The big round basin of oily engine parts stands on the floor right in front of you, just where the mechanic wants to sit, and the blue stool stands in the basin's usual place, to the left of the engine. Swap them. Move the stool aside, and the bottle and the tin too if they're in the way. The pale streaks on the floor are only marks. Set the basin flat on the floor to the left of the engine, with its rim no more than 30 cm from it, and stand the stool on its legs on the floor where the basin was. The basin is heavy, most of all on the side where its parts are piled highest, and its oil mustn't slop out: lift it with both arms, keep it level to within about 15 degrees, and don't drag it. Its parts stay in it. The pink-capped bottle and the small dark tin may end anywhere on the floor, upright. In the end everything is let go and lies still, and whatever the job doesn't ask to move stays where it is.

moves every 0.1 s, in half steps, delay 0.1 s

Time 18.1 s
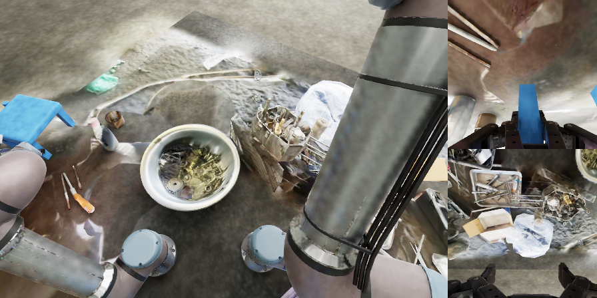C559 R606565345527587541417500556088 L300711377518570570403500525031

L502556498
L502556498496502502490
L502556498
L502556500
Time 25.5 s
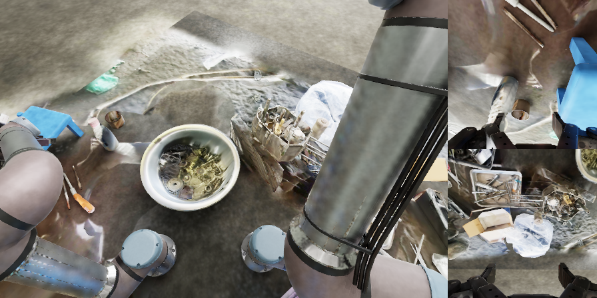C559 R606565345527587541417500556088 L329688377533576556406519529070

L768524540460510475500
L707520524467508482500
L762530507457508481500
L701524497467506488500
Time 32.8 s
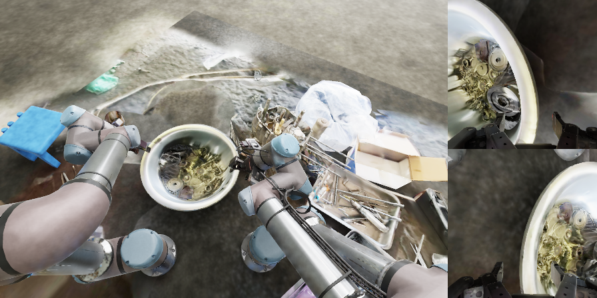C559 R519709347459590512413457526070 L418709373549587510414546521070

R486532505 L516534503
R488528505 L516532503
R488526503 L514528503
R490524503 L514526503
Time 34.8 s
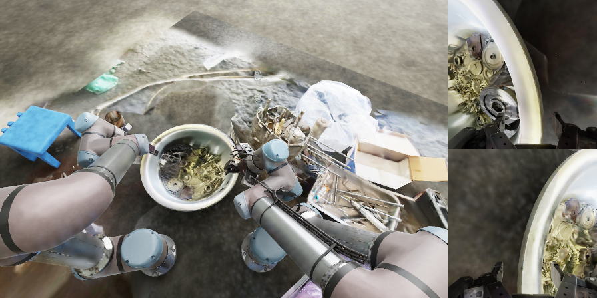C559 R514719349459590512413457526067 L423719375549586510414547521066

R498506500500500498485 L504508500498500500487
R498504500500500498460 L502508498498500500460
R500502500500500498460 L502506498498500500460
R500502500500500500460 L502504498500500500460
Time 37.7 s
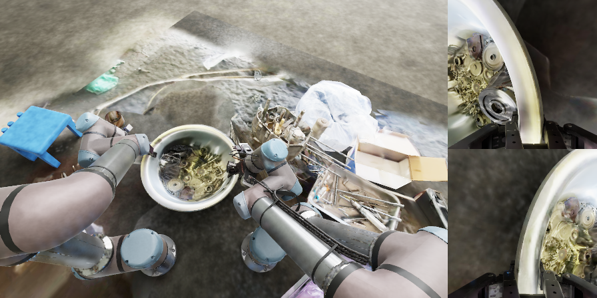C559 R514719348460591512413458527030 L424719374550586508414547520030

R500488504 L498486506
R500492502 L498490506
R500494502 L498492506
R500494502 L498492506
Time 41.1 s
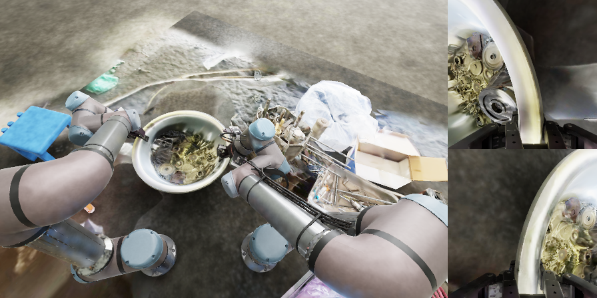C559 R503710363460591512413458527030 L414710391550586508415547521030

R475494538500502500490 L475494542
R475492540 L475492546
R475492542 L475492548502502500490
R475492542 L475492548
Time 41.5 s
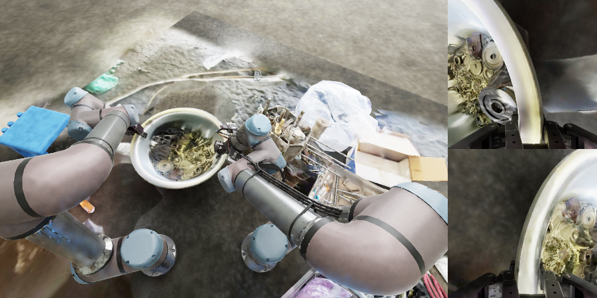C559 R501710367460591512414458528030 L412710395550586507414547521030

R475494544 L475492548
R475494544 L475492548
R477494539 L477494545
R477494541502502500490 L477494545
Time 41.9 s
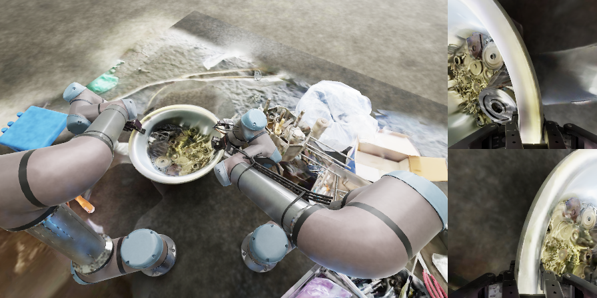C559 R498710372460591512414458528030 L409709400550586507415547522030

R479494541 L479494545
R477494543 L477494547
R477494545 L477494549
R477494545 L477494549502502500490
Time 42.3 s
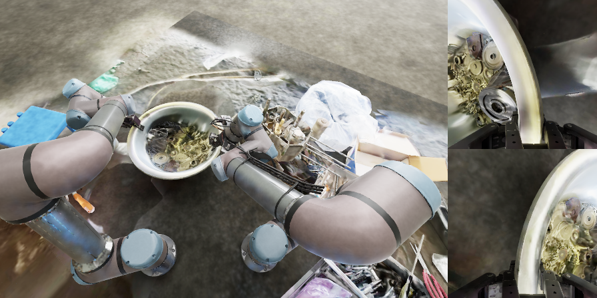C559 R495710376460591513414459529030 L406709405550586507415547522030

R477494545502502502490 L477494551
R477494545 L479494551
R481494541 L481494545
R481494541 L481494545
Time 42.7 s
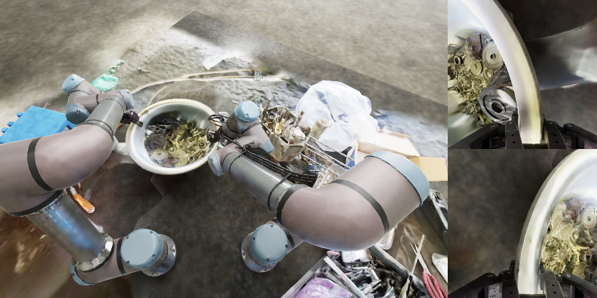C559 R493710381460591513414458529030 L404709411550586507415547523030

R481494543 L481494547
R481494545 L481494549
R481494547502502500490 L481494551
R481494547 L481494551
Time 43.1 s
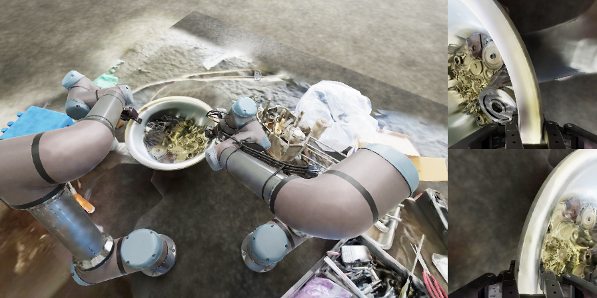C559 R491710386460591513414458529030 L402709416550586506415547523030

R481494547 L481494551
R481494547 L481494551502502500490
R483494543 L483494545
R483494543 L483496547
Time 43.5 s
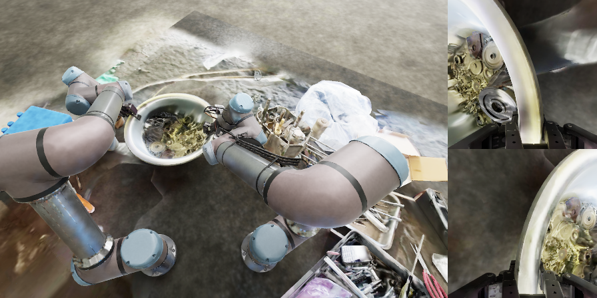C559 R489709391460591514414458530030 L400709421550586506415547524030

R485494543500502500490 L485496547
R485496545 L485496549
R485496545 L485496551
R485496547 L485496551
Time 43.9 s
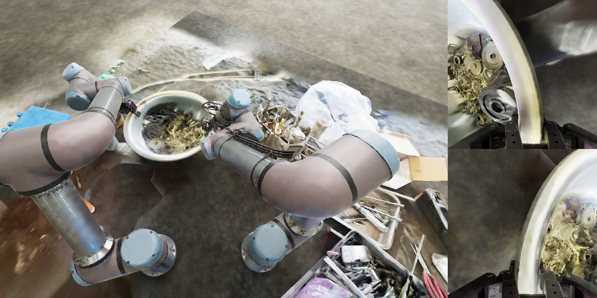C559 R487709396461591514414458530030 L398709426550586506415547524030

R485496547 L485496551
R485496547 L485496551
R485496543502502502490 L485496547
R487496543 L487496547502502500490
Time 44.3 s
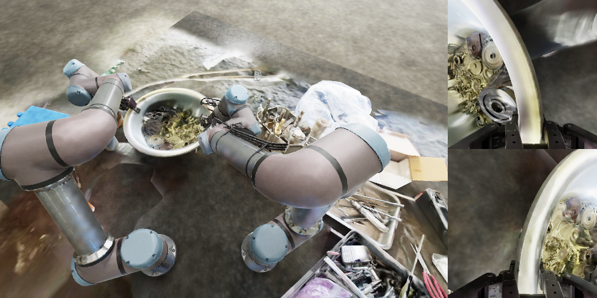C559 R485710401461591514414459531030 L397709432550586506415547524030

R487496543 L487496547
R487496545 L487496551
R487496547 L489496551
R489496549 L488496553
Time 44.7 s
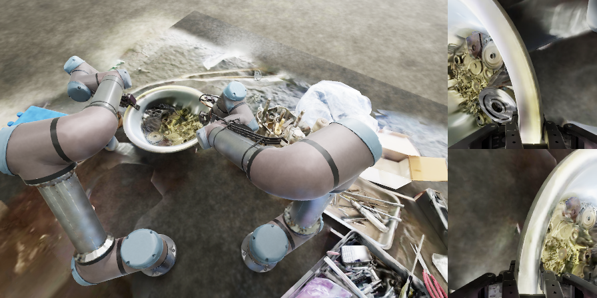C559 R483710406460591514415458531030 L395709437550586506416547525030

R489496549500502500490 L488496553
R489496549 L488496553
R491496544 L491496547
R491498544 L491496547
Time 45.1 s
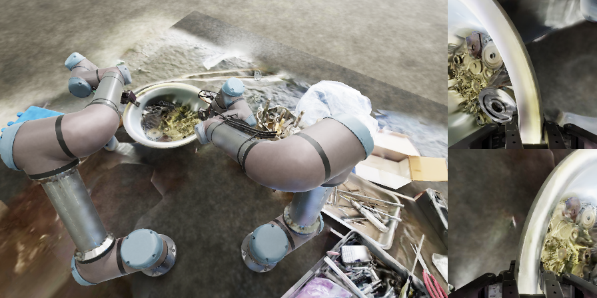C559 R482710411460591514415458532030 L394710443550586505416547525030

R491498544 L493496550
R491498545 L493496552502502500490
R491498547502502500490 L492496554
R491498547 L492496554
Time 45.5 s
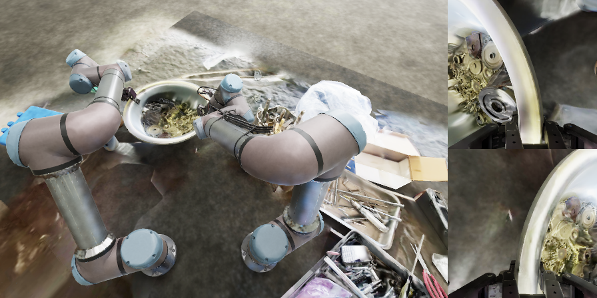C559 R481710416461591514415458532030 L393710448550586505416547525030

R491498547 L492496554
R491498547 L492496554
R493498544 L493496548
R495498544 L493496548
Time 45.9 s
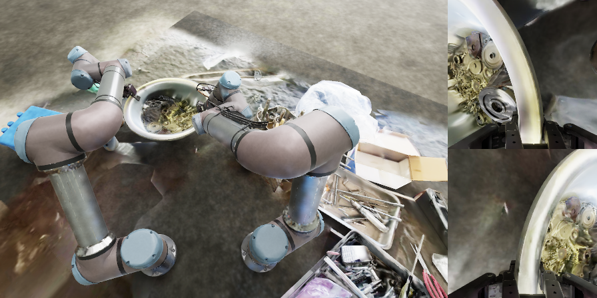C559 R480711421461591515415458532030 L392710454550586505416547526030

R495500546500502500490 L495498550
R495500546 L497498552502502500490
R497500548 L496498554
R497500548 L496498554
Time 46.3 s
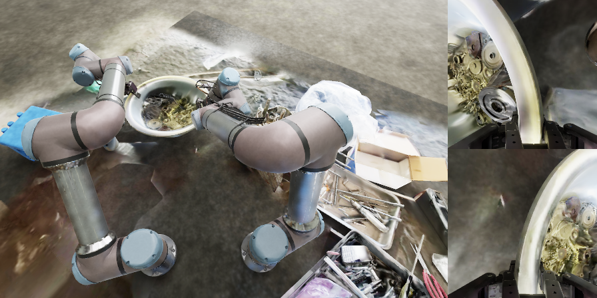C559 R479711426461591515415458533030 L392711460550586505416547526030

R497500544 L497498548
R495506542 L495504546
R493512540 L493510544
R492520532 L492518536
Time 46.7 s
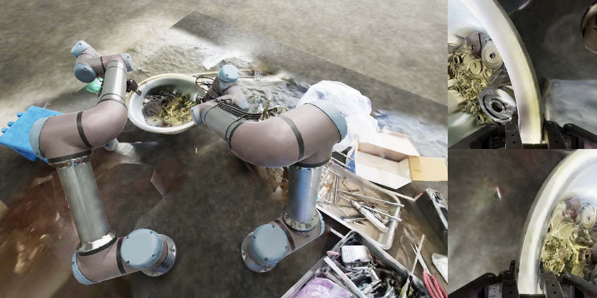C559 R479712431461591515415458533030 L391712465550586504416547527030

R492524526 L492522530
R495528518 L495524522
R497528512 L495526514
R497526508 L497522510
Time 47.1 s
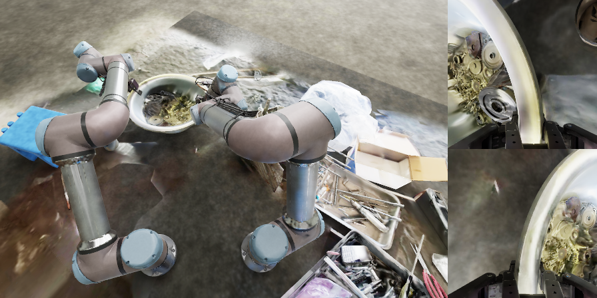C559 R478715434461591514415459533030 L391715468550586504416548527030

R498522506 L497520508
R500518504 L498516506
R500516502 L498514504
R500510502 L498510504
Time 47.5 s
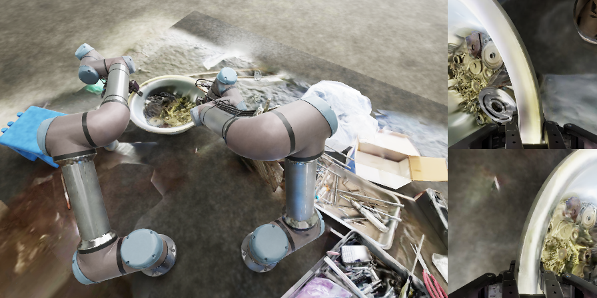C559 R478718435461591515415458533030 L390718469550586504416547527030

R500508502 L500508504
R500506502502502500526 L500506502502500500527
R500504502502502500526 L500504502502500500527
R500502502502502500526 L500502502502500500526
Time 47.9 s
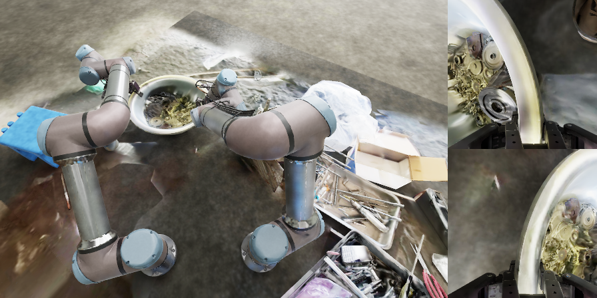C559 R477720435461591515416458533030 L390719469550586505416547527030

R500500500500500500527 L500500500500500500526
R500500500500500500526 L500500500500500500526
R500500500500500500511 L500500498500500500511
hold
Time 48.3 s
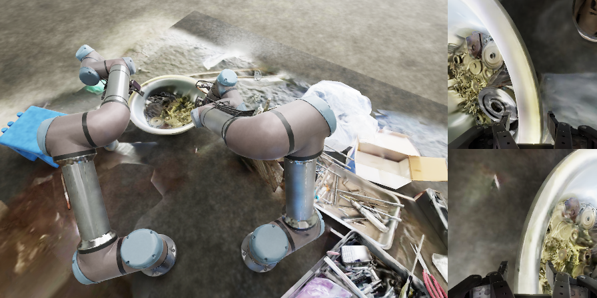C559 R478720435461591515416458533057 L390719469550586505416547527057

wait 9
R504488498 L496490500
R506476496 L490478499
R510466495 L486468499
R514456495 L482458499
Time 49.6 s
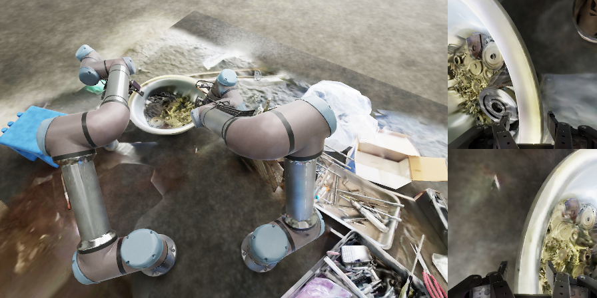C559 R478719435461591515416458533057 L390718469550586505416547527057

R516452495 L480456499
R516450495 L478454499
R516448495 L478454499
R516448495 L478454499
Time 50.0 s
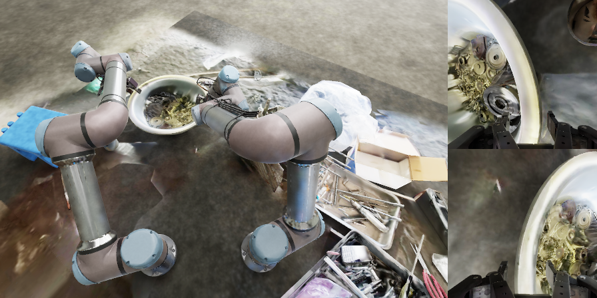C559 R480714434461591515416458533057 L388713469550586505416547527057

R512458497 L482464499
R510456499500500500530 L486464493500500500513
R506456500500500500530 L491466489498500500513
R504452500500500500530 L493462485498500500513
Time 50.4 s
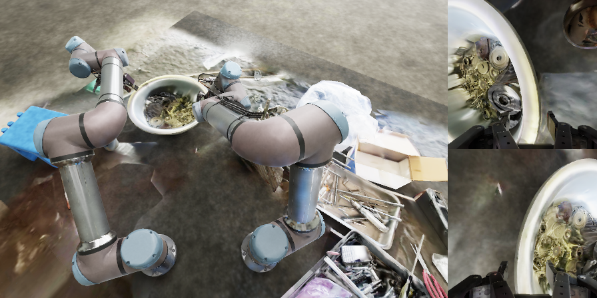C559 R481709433461591515416458533057 L386708469550586506416547528057

R502448500500500500530 L495456484500500500513
R500446500500500502523 L497452482500500500506
R500444500500500502506 L497454480
R500444500 L497454480
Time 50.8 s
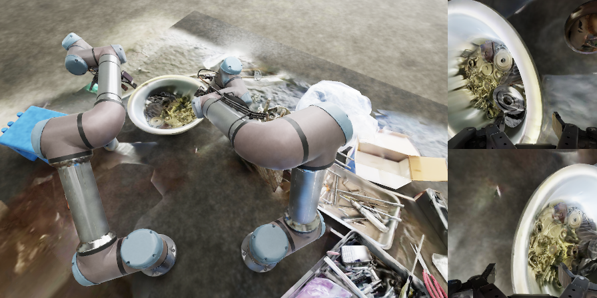C559 R481704433461591515416458534087 L385703467550586505416547527070

R500444502 L497456478
R502454502 L497464482
R502466502 L499474488
R502478500 L499484492
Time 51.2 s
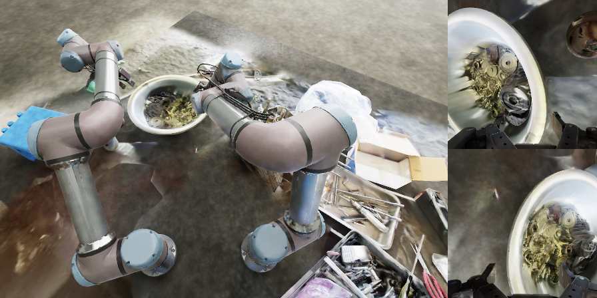C559 R481698433461591515416458534087 L385698464550586505416547527070

R500486500 L498492496
R500490500 L498496498
R500492500
R500494500
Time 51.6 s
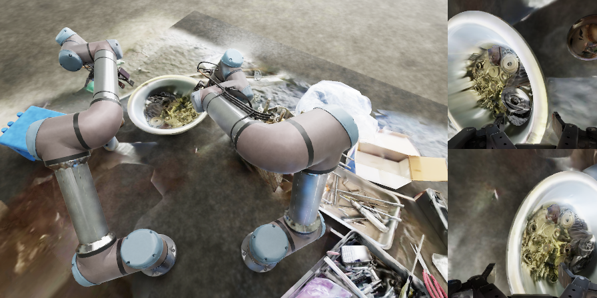C559 R481697433461591515416458534087 L385697464550586505416547527070

R500494500
hold
hold
hold
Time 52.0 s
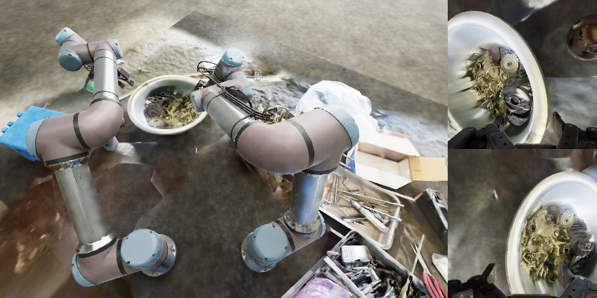C559 R481696433460591515416458534087 L385697464550586505416547527070

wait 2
L477498488502500502500
L413492458510498505500
L322484404519496509500
L225474331529492514500
L258478348525494514500
L318484378519494509500
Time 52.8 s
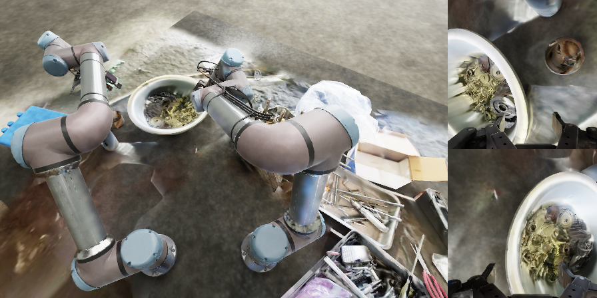C559 R481696433460591515416458534087 L367695454547587512414543529070

L281482325523494516500
L335488361517494513500
L267482270525492522500
L318486309519494517500
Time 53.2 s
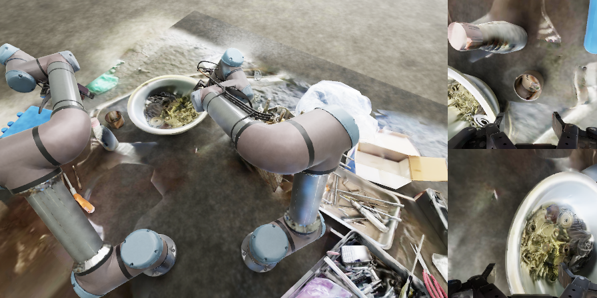C559 R481696433460591515416458534087 L341693436542588521411535530070

L364490351515496513500
L332488278519494521500
L373492323515496517500
L336490228518492527500
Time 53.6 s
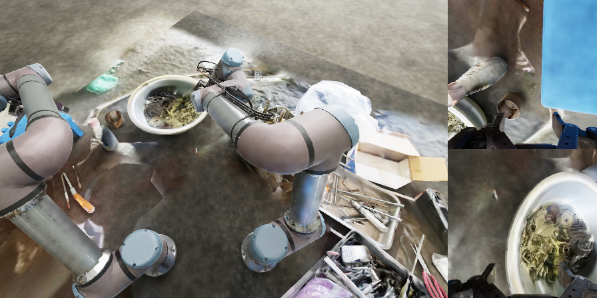C559 R481696433460591515416458534087 L320691414535589529408526531070

L374494281515494521500
L365496216514492529500
L404498281511494523500
L409500243510494527500
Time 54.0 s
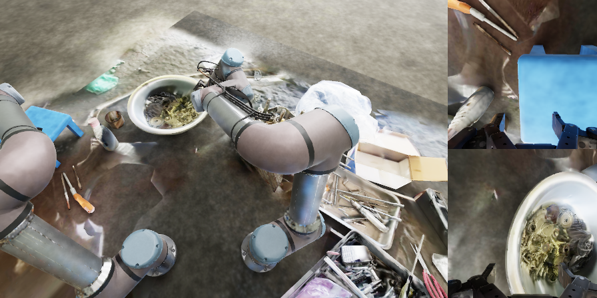C559 R481696433460591515416458534087 L303690385525590536406515529070

L439500307507496520500
L447502300507496520500
L461502333505496516500
L474502378503498512500
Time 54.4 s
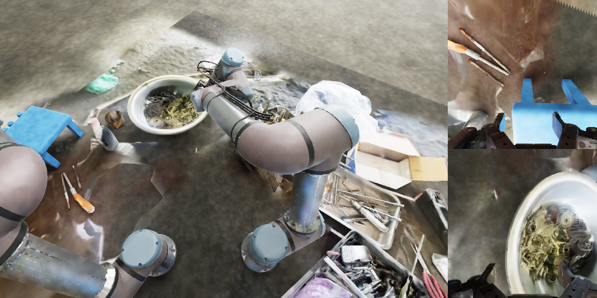C559 R481696433460591515416458534087 L294689359516590540404505528070

L485502421501498508500
L493502455
L497502478
L501502490
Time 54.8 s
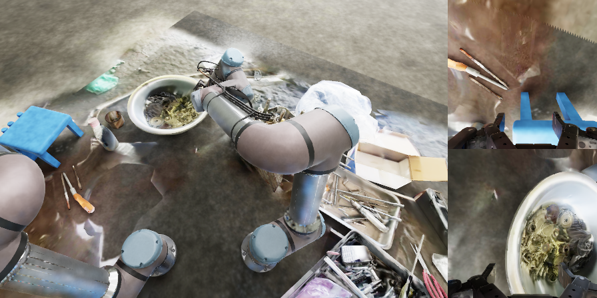C559 R481696433460591515416458534087 L291689347512591541404500527070

L500502496
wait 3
L499516508504500498500
L500552532512500497500
L502600560527500492500
